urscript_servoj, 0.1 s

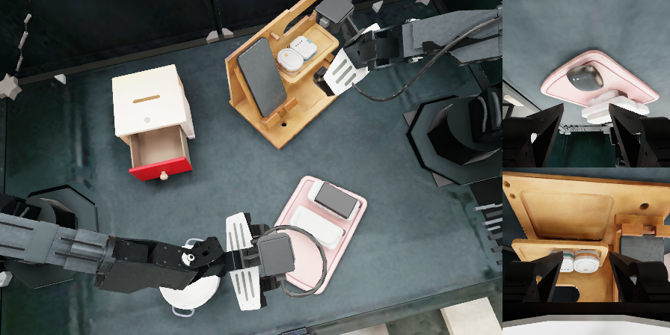R joints -21 -19 46 -30 40 55, 166 -187 123, 45 32 -83, -57 82 0, 54. L joints -25 13 24 -131 -21 116, -159 -4 68, -2 -67 -74, 100 -4 0, 54. Camera -181 22 665, 32 -3 -95, -22 -97 -5
servoj([-0.3728, -0.3354, 0.7952, -0.5250, 0.6928, 0.9619]) # right
rq_move(4) # right
servoj([-0.4364, 0.2196, 0.4147, -2.2870, -0.3609, 2.0173]) # left
rq_move(5) # left

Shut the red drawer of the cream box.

rq_move(0) # right
servoj([-0.4471, 0.1269, 0.4228, -2.3581, -0.4709, 2.0289]) # left
